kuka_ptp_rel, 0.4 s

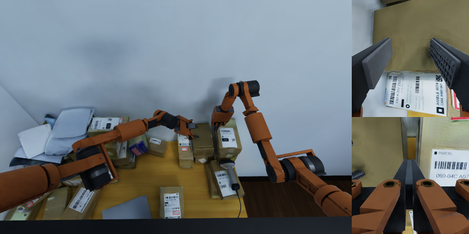R joints 148 -91 -101 -50 7 96 10, 615 -225 266, 20 -1 -98, -1 -100 0, 0. L joints -131 -112 150 -30 -43 33 55, 627 -125 217, 30 -58 -76, -94 -4 -34, 47. Torso joints 164. Base. Camera 59 1 985, 66 -1 -75, -1 -100 0

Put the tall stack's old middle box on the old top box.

R: PTP_REL {A1 1.55, A2 -0.65, A3 0.18, A4 6.03, A5 -0.26, A6 -3.01, A7 0.43}
L: PTP_REL {A1 0.22, A2 0.21, A3 0.15, A4 -0.44, A5 0.24, A6 0.05, A7 -0.31}
L: GRIP(48.2)
